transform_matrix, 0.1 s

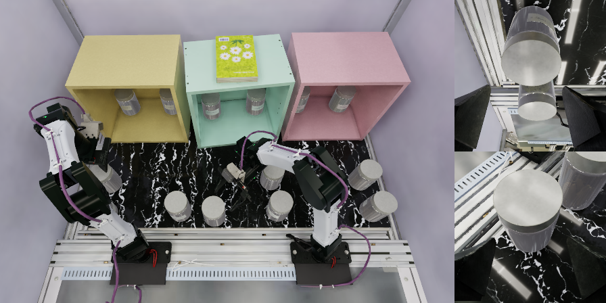R 163 22 92, -62 73 -28, 77 64 -1, 86. L 253 478 152, 9 0 -100, -4 -100 -1, 87. Camera -144 4 974, 49 1 -87, 0 -100 -1
right matrix: -0.176 0.766 -0.619 0.163 0.219 0.643 0.734 0.022 0.960 -0.006 -0.281 0.092; gripper: 0.086
left matrix: 0.995 -0.041 0.093 0.253 -0.041 -0.999 0.003 0.478 0.093 -0.007 -0.996 0.152; gripper: 0.087

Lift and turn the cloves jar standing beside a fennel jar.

right matrix: -0.176 0.768 -0.616 0.160 0.218 0.641 0.736 0.027 0.960 -0.004 -0.280 0.086; gripper: 0.087
left matrix: 0.996 -0.005 0.086 0.252 -0.006 -1.000 0.004 0.475 0.086 -0.004 -0.996 0.138
